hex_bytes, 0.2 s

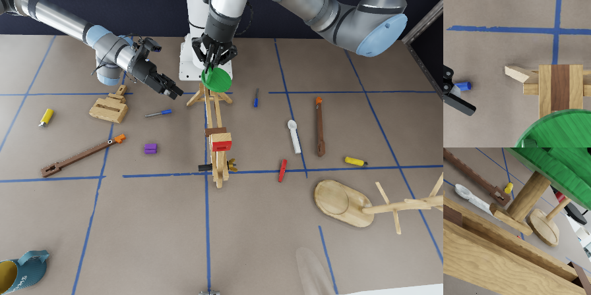R -125 532 444, 82 37 -43, -9 -65 -75, 83. L -19 421 458, -25 97 -3, 96 25 11, 11. Camera 703, 4 91 41, 100 -5 0

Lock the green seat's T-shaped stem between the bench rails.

8008008008008008000DF8047F483E7EB7FF814FFF
